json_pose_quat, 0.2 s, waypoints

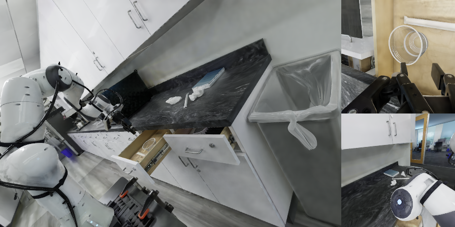R 439 341 25, 3 -54 -84, -4 84 -54, 41. Camera 122 -694 324, 50 81 -31, 62 -58 -53
{"arm": {"position": [0.439, 0.341, 0.025], "rotation": [0.007, -0.021, 0.959, -0.283], "gripper": 0.041}}

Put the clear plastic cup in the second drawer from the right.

{"arm": {"position": [0.441, 0.343, 0.024], "rotation": [0.005, -0.020, 0.959, -0.284], "gripper": 0.040}}
